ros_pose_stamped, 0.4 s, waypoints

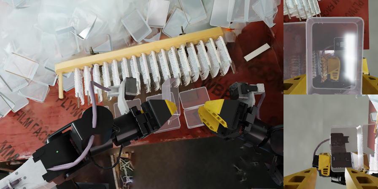R 192 -64 271, 35 89 30, 1 32 -95, 33. L 185 25 270, 46 -83 -31, -1 -35 94, 59. Camera -4 -4 933, 32 12 -94, 4 -99 -12
right_pose: {position: {x: 0.1919, y: -0.0638, z: 0.2712}, orientation: {x: -0.574, y: 0.141, z: -0.108, w: 0.800}}
right_gripper: {position: 0.0326}
left_pose: {position: {x: 0.1852, y: 0.0250, z: 0.2703}, orientation: {x: 0.799, y: 0.128, z: 0.197, w: 0.554}}
left_gripper: {position: 0.0586}

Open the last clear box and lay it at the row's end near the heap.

right_pose: {position: {x: 0.1935, y: -0.0652, z: 0.2744}, orientation: {x: -0.568, y: 0.141, z: -0.118, w: 0.802}}
right_gripper: {position: 0.0323}
left_pose: {position: {x: 0.1856, y: 0.0258, z: 0.2753}, orientation: {x: 0.797, y: 0.127, z: 0.204, w: 0.554}}
left_gripper: {position: 0.0449}
